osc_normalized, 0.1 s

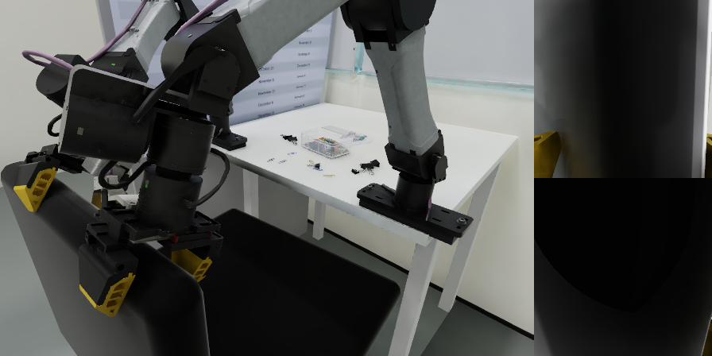R -478 -232 77, -38 -2 -93, 92 10 -38, 73. L -499 -5 86, -58 -42 -70, -75 -7 66, 83. Camera -556 -500 330, 62 66 -43, 73 -69 0

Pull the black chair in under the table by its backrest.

[-0.039, -0.038, 0.000, -0.002, 0.033, 0.045, 0.20, -0.025, -0.027, -0.014, -0.007, 0.018, 0.013, -0.56]
